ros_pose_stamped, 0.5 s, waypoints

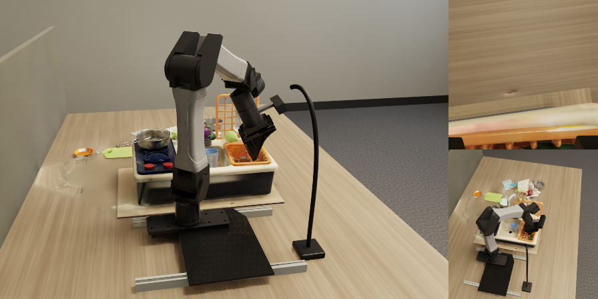R 209 -223 103, -5 -44 -90, -99 13 0, 28. Camera -903 115 597, 90 -20 -38, -22 -98 1
pose: {position: {x: 0.2094, y: -0.2226, z: 0.1026}, orientation: {x: 0.644, y: -0.731, z: 0.149, w: 0.169}}
gripper: {position: 0.0275}

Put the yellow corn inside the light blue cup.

pose: {position: {x: 0.2076, y: -0.2255, z: 0.1042}, orientation: {x: 0.642, y: -0.730, z: 0.151, w: 0.181}}
gripper: {position: 0.0062}
